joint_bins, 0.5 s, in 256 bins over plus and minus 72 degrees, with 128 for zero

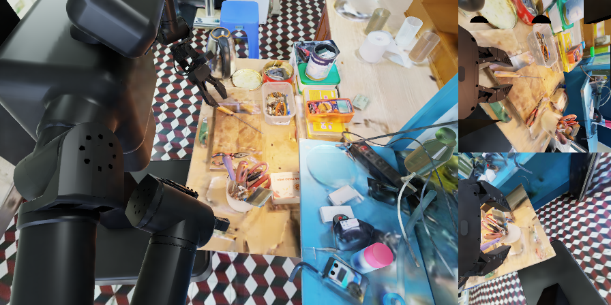R joints -36 -80 63 -159 77 -61 62, 189 -179 212, 37 20 -91, -81 55 -21, 96. L joints -8 96 -91 -106 51 -37 9, 212 362 87, 59 -39 -71, -55 -84 0, 54. Camera 230 -412 929, 1 52 -85, 100 -2 0

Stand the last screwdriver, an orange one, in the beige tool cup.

128 128 128 128 128 128 128 228 125 115 131 142 127 133 122 102
